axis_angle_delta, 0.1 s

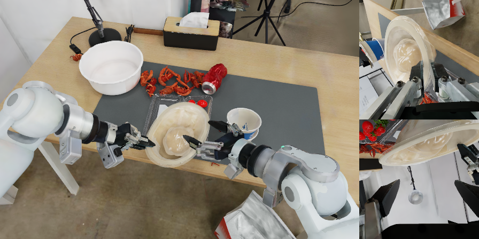R 517 -10 206, 53 78 -33, -77 61 21, 87. L 481 107 142, 30 -65 -70, -21 67 -71, 9. Camera 146 -35 749, 58 11 -81, 19 -98 0

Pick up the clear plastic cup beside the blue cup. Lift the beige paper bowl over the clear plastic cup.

right position: -1.0 -0.4 -0.8; rotation: 0.50 0.52 -0.69 15.1; gripper: 8.8
left position: 0.0 0.0 0.1; rotation: -0.11 -0.97 0.22 0.1; gripper: 0.0
